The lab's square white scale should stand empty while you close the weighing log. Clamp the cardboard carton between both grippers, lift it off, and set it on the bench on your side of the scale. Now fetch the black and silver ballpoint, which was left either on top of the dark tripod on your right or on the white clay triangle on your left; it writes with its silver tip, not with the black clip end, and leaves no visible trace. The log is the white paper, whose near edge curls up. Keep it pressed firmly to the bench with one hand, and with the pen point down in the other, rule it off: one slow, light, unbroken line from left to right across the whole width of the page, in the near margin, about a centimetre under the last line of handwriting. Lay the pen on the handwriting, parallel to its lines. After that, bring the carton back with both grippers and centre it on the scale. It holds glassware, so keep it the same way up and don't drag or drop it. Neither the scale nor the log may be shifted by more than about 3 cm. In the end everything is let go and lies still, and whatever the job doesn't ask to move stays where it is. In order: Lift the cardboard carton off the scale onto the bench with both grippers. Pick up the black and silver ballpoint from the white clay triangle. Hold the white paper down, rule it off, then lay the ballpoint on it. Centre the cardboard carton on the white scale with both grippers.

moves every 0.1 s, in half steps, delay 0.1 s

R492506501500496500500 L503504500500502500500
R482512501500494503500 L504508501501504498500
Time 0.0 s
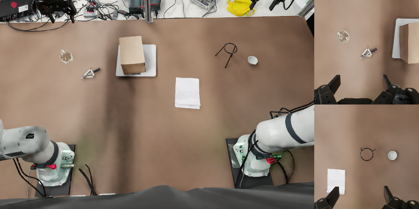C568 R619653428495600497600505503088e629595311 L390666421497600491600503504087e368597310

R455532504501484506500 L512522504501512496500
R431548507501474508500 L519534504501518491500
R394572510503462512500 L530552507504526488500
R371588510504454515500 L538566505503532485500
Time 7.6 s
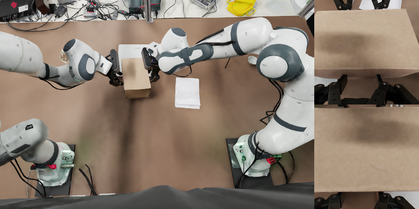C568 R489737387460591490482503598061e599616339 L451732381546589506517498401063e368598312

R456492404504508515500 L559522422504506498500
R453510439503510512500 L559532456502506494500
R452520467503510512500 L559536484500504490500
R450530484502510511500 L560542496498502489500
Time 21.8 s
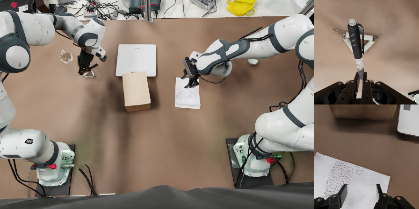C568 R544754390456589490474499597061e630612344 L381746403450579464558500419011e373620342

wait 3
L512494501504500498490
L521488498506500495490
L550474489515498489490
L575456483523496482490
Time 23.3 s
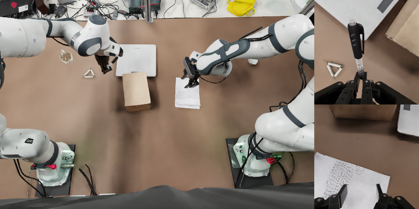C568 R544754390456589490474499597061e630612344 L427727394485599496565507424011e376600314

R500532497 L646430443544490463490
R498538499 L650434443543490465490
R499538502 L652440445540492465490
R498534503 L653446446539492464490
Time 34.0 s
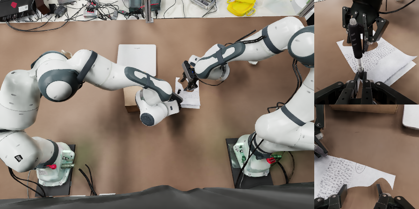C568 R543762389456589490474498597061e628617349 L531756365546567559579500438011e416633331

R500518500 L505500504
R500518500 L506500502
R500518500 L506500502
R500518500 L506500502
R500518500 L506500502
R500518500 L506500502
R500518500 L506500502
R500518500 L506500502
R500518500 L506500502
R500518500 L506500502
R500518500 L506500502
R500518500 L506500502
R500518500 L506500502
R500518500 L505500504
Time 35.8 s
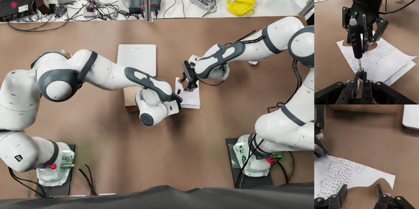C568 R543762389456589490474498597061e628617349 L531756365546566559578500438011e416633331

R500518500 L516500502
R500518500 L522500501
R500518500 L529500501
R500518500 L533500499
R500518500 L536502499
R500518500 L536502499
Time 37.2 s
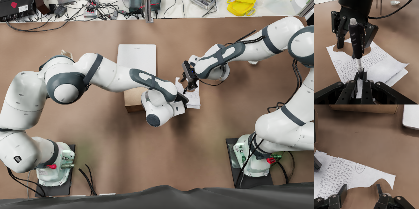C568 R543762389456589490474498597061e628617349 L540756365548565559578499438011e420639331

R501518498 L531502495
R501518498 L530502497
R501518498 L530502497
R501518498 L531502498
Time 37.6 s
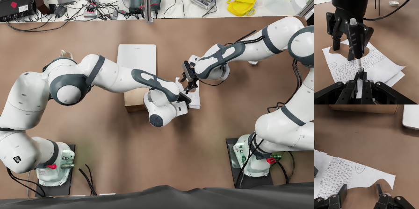C568 R543762389456589490474498597061e628617349 L544756365548564559578499438011e422641330

R501518498 L532502496
R501518498 L532502496
R501518498 L531502495
R501518498 L531502495
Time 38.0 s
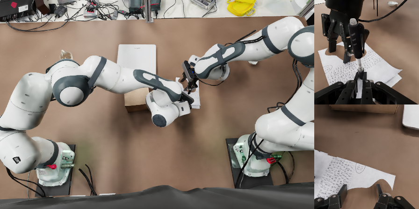C568 R543762389456589490474498597061e628617349 L547756365548564559578499438011e423643330

R501518498 L531502495
R501518498 L531502495
R501518498 L531502498
R501518498 L531502498
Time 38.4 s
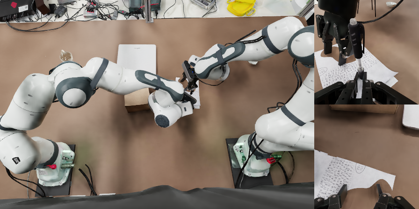C568 R543762389456589490474498597061e628617349 L550756364548564559578499438011e425645330

R501518498 L531502498
R501518498 L532502496
R501518498 L531502495
R501518498 L531502495
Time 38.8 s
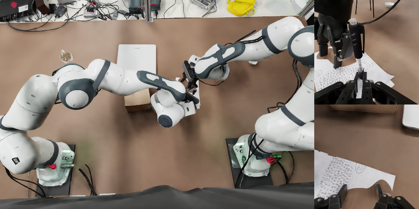C568 R543762389456589490474498597061e628617349 L554756364548564560578499438011e426648329

R501518498 L531502495
R501518498 L530502497
R501518498 L531502498
R501518498 L531502498
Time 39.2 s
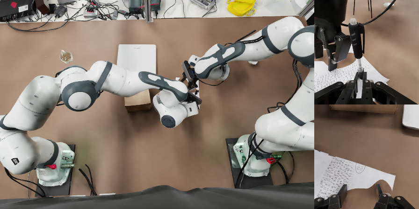C568 R543762389456589490474498597061e628617349 L557756364548564560578499438011e428650328

R501518498 L532502496
R501518498 L532502496
R501518498 L531502495
R501518498 L531504495
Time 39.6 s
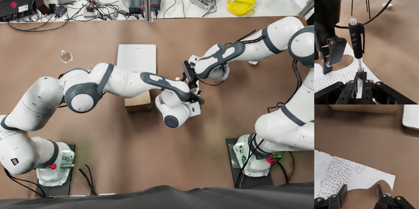C568 R543762389456589490474498597061e628617349 L560756364548564560578499438011e429653327

R501518498 L530504497
R501518498 L530504497
R501518498 L531504495496498505490
R501518498 L531504495496498505490
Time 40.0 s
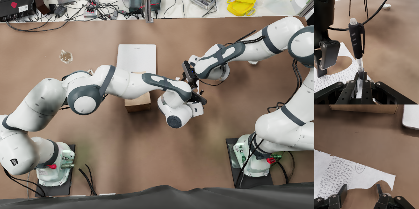C568 R543762389456589490474498597061e628617349 L564756364548564560578499438011e431656326

R501518498 L530504497496498505490
R501518498 L528504496496498505490
R501518498 L525504496496498505490
R501518498 L521504495496500505490
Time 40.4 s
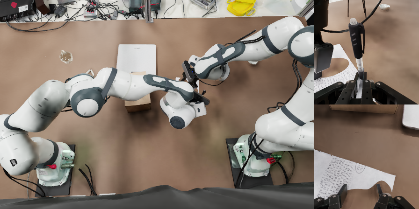C568 R543762389456589490474498597061e628617349 L567756364548564560579500438011e432658325

R501518498 L515504496496500505490
R501518498 L511504498495500504490
R501518498 L508502499495500504490
R501518498 L507500498495500504490
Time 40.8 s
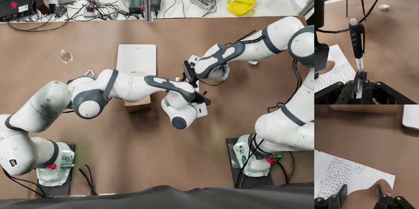C568 R543762389456589490474498597061e628617349 L568756364548564561579500438011e433660324

R501518498 L505500496495500504490
R501518498 L505500496496500505490
R501518498 L505500496
R501518498 L504500498
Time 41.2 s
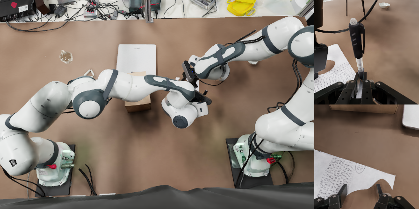C568 R543762389456589490474498597061e628617349 L569756363546565560579500439011e433661324

R501518498
R501518498
R501518498
R501518498
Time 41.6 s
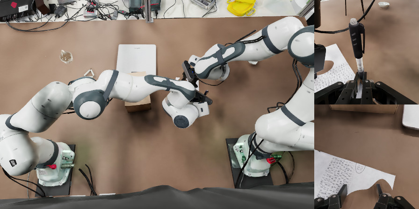C568 R543762389456589490474498597061e628617349 L569756363546566559579500438011e434661324

R501518498
R501518498 L497498500
R501518498 L497496500
R501512498 L497490500
R501508498 L497486500
R501500498 L497482500
R501492498 L499476502
R501468498 L498470503500500500490
R501444498 L496464505498500499490
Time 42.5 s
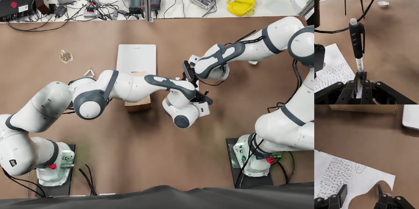C568 R543761389456589490474498597061e629616348 L570756363546566559579500438011e434661324

R528420503 L492456507488496493490
R557400507 L491448509474494488490
R616400518 L486438512454490481490
R665412521499502494500 L482430514440488476490
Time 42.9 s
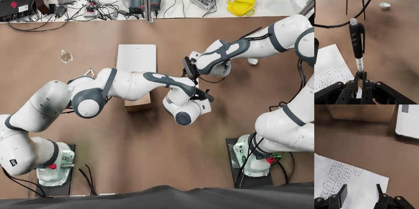C568 R543753392453588489474498596061e633614345 L571752363546569555581493442011e432660326

R696428516499502492500 L478430516430482471490
R709442509500500490500 L473432513425476470490
R683454500498500489500 L474442506424470472490
R655460494498500489500 L475452497422466475490
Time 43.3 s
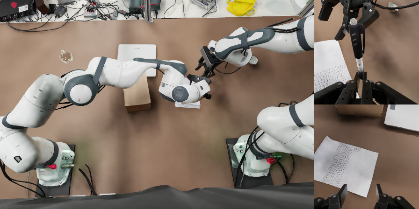C568 R568743400452587490474497597061e643606334 L570742367551578535584463460011e425658334

R609470486498500489500 L481464491423460476490
R574476480498500489500 L485474489424458479490
R542482476499500492500 L489484492427452481490
R524488473499500492500 L489490495429446483490
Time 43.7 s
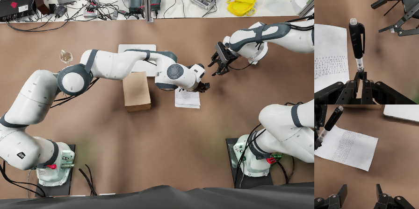C568 R584739403453588490474497597061e645602327 L567737369554583515584446495011e419658341

R516490472499500492500 L490496497431442487490
R516494472497502490500 L492500501434440489490
R518494471496502492500 L493504502435438490490
R518494471496502492500 L495508506438436494490
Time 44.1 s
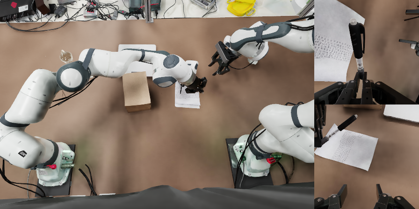C568 R584738403453588490474497596061e644602326 L565738369556583502576447538011e416661344

R519494477499502492500 L496510509439434495490
R519494487501500491500 L499512512441434496490
R516494495503500492500 L498512513445434497490
R512494501504500495500 L497514515447436498490
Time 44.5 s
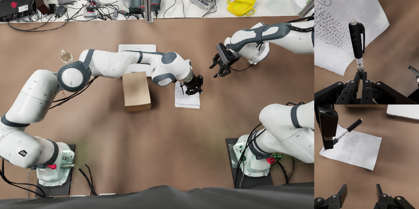C568 R586738399455588489475499597061e642600324 L564741370557582495558465573011e415664345

R505496506 L495516516448438500490
R501498506 L495518516450440501490
R496500505 L497520518454442501490
R495502504 L497522518457446501490
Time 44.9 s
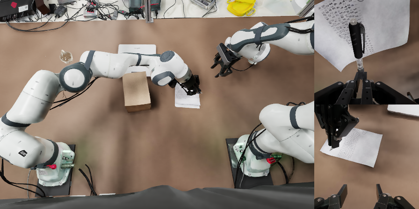C568 R587738399457590490475499597061e639599321 L563745371558581490533488594011e415666345

R495502504 L499532514462452502490
R495502504 L502540514467456501490
R493502502 L505546511480470500490e521514485
R493502502 L509550509488480499490e523514482
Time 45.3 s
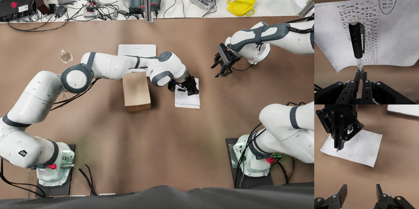C568 R587738399457590490475499597061e639599321 L562751372558580487512508599011e415669345

R493502502 L510538507497488498490
R493502502 L510524507501494498490
R493502502 L507506510
R495502504 L505496514
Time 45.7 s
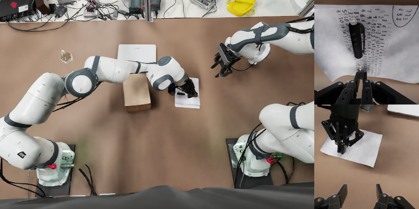C568 R587738399457590490475499597061e639599321 L562759372559580486506512599011e418672343

R495500504 L505492514
R496500505 L503492512
R498498506 L503492510
R499498509 L502494507
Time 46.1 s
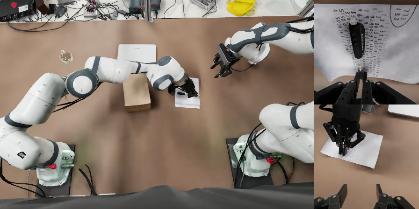C568 R587738398456589489474499597061e640599322 L562759373559580487506512599011e418672343

R501496508 L502496504
R501498506
hold
hold
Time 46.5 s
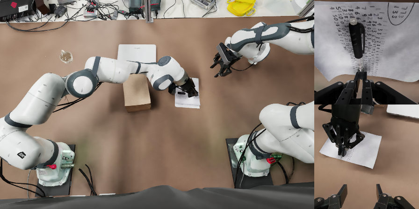C568 R586738399456589490475498597061e641599322 L563758373560579488505511599011e418672343

hold
hold
hold
hold
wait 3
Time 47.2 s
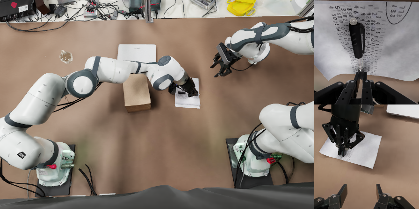C568 R586738400456589490475498597061e641599322 L563758374560579488505511599011e418672343

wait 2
L497500498500500500523
L498500499500500500523
L498500499500500500523
L500500497500500500514
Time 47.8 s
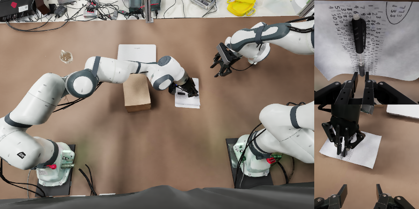C568 R586738400456589490475498597061e641599322 L563758374560579488505511599025e419672343

hold
hold
hold
hold
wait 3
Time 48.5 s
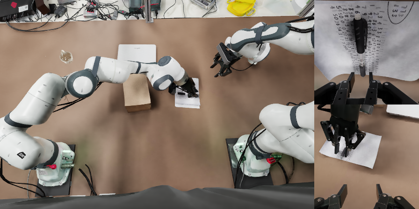C568 R587738400456589490475498597061e641599322 L563758373560579488505511599034e418672343

hold
L499488502
L499478502
L493448500506506499500
L487424501510512500500
L474406498523530499500e469410512
L460398498536546499500e455400517
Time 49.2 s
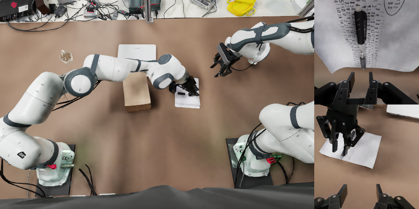C568 R587738400456589490475498597061e641599322 L564751374560579489508507599034e417667343

L448398494544558500500
L439400492549562501500
L433404491550566502500
L431406487550568502500
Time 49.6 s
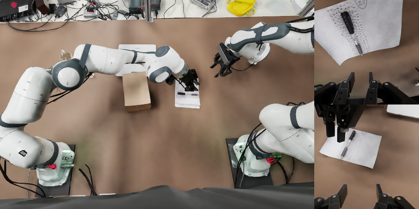C568 R587738399456589490475498597061e641599322 L559736374560580492532486594034e412654345

L423416486552568503500
L418424487553568502500
L405436488553570502505
L394444490553570502505
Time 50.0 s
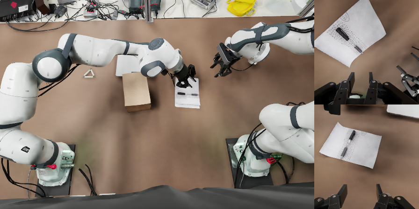C568 R586738399456589490475498597061e641599322 L549724373557582493559465573034e401643347

L379456489553570502507
L369464489553570502500
R490502497 L359472489553570502505e379432493
R479502495 L357474490554570500500e376434487
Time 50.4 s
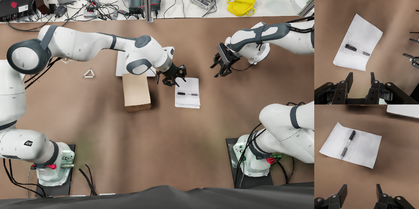C568 R586738399456589490475498597061e640599322 L532720372554584494579452539040e386634349

R446508486 L357474492554570500505
R418512477498504499500 L358470491556570498500
R376516467497506500500 L363466492554570497500
R346520457496508502500 L366464494554570497500
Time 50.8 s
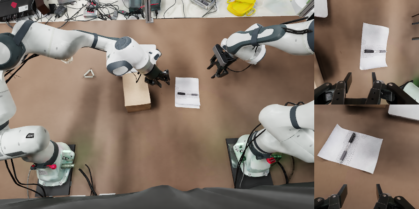C568 R580739398457590490474498597061e639600324 L509722370550586496586450499045e368627348

R326522450496508502500 L371462497555572496500
R319526450495510504500 L373460501555572496500
R320528451495510504500 L373458504555572496507e370478445
R321528454496510505500 L375456508554572497507e369486439
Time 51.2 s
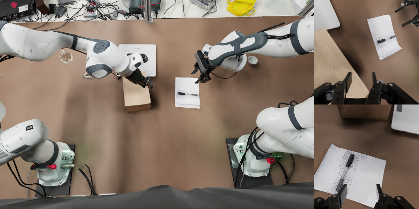C568 R555742390457590491476498597061e633602330 L486723367548588497579455458045e349624343

R319526460495510506500 L376454511556572498509
R315524465495510506500 L376454514556572498500
R315522469494510505500 L382456516556570498500
R316522470494510505500 L387458519552570496500
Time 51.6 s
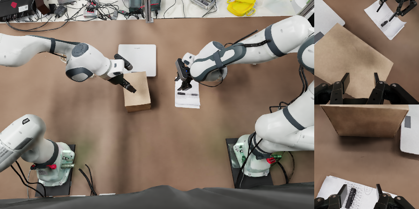C568 R529747380456590493479498598061e622608337 L464724364545589500559470425054e331622334

R336520477494510505500 L396486521551570495500
R356516484495510504500 L404514524549570494500
R394512497496508505500 L437554529540556492505
R424506506498508503500 L471588533531544491505
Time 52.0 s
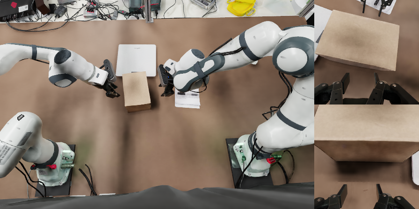C568 R505750373455589492481499598061e608614341 L444730362542591503531489406055e317625325

R455500514498508503500 L510590537523528489505
R475496517496506502500 L535584543519518491500
R487492518496506502500 L550552551518512493500
R488492516 L554526562518506493500
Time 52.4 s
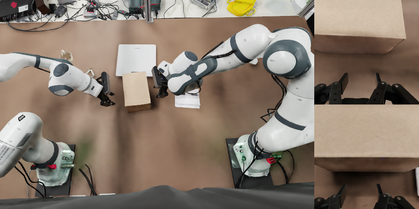C568 R499752373454589493483499598061e602616342 L438749359543590502518493402060e315631329

R488492513 L551498566516504492500
R489492512 L542482565516502492500
R490492510 L534474562514502491500
R494496505 L531472560514502491500
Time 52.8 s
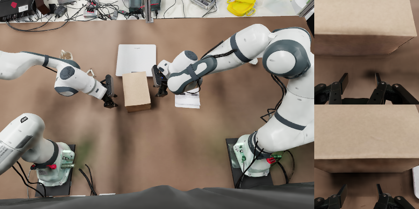C568 R498751374454588494484499599061e602617342 L440753359542591502516494401060e319634335

L530472557514502491500
L530472557514502491500
L528476550511500491500
R501498496 L522482534508500493500
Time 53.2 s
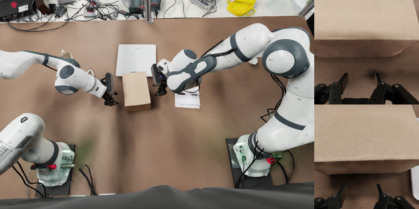C568 R498751375454588493485500599061e603617342 L442752364544589505516498401060e319634335

R499498494 L517490515e505504506
R499496494 L509496501e506498505
R501498496
R501498498 L495502496
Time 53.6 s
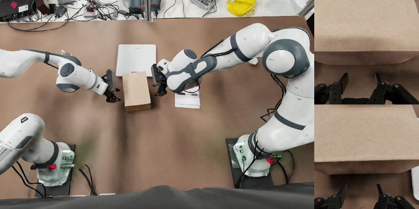C568 R498751375454588492485500599061e603617343 L445750367547588507515500401060e318637336

L493502500
L493502500
L493502500
L493502500
L493502500
L493502500
L493502500
L493502500
L494500498
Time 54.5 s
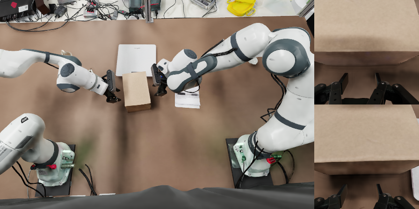C568 R498751375453588492485501599061e603617343 L445750367547588507516500401060e319636337

L497500498
L498500496
L499500494
L500500493
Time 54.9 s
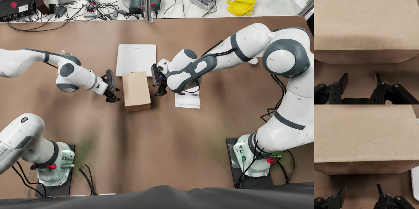C568 R498751375453588492485501599061e603617343 L444750367546588508516500401060e319635336

L502500494
L501500496
hold
hold
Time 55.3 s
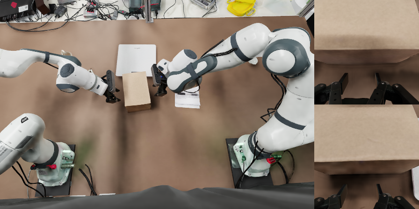C568 R498751375454588492485501599061e603617343 L444750367546588507515500401060e319635336

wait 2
R496498499 L504498501
R491498499 L508496503
R477494498 L521494505
R465490497 L534490508
R452488497 L547486510
R446486500 L554486514
